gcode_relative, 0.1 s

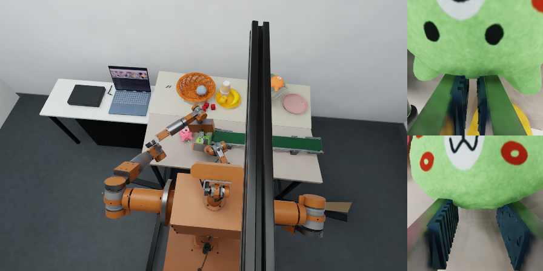R 469 76 35, 50 19 -85, -2 -97 -23, 29. L 553 70 39, -4 -19 -98, 3 98 -19, 6. Camera -183 29 1353, 49 3 -87, 8 -100 1

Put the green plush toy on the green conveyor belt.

T1 G91 G1 X1.7 Y-1.1 Z11.3 A-0.1 B-0.2 C3.8 S28.8
T2 G91 G1 X0.2 Y4.8 Z12.0 A-0.2 B-0.1 C4.4 S5.4
